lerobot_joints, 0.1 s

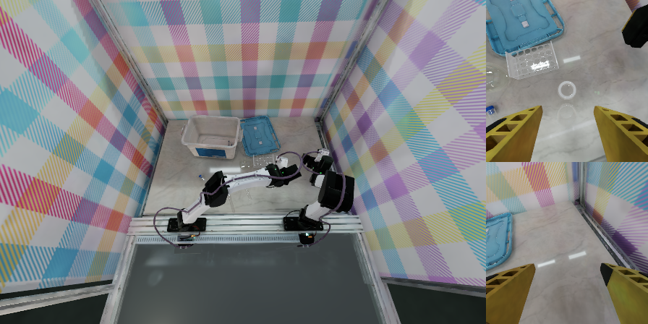R joints -22 88 23 39 -11 3, 366 -419 86, 88 -15 -45, -23 -96 -13, 93. L joints -73 133 120 -54 -30 -52, 240 -184 123, 57 -18 -80, -27 -96 3, 68. Camera -173 -3 963, 51 1 -86, -1 -100 -2
{"right_j1.pos": -22.0, "right_j2.pos": 87.8, "right_j3.pos": 23.0, "right_j4.pos": 38.6, "right_j5.pos": -11.2, "right_j6.pos": 3.2, "right_grip.pos": 100, "left_j1.pos": -73.0, "left_j2.pos": 132.9, "left_j3.pos": 120.2, "left_j4.pos": -54.0, "left_j5.pos": -29.5, "left_j6.pos": -51.5, "left_grip.pos": 73}

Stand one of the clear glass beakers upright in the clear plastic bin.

{"right_j1.pos": -22.0, "right_j2.pos": 87.8, "right_j3.pos": 23.0, "right_j4.pos": 38.6, "right_j5.pos": -11.2, "right_j6.pos": 3.2, "right_grip.pos": 100, "left_j1.pos": -71.1, "left_j2.pos": 138.8, "left_j3.pos": 120.5, "left_j4.pos": -48.7, "left_j5.pos": -28.1, "left_j6.pos": -49.1, "left_grip.pos": 73}
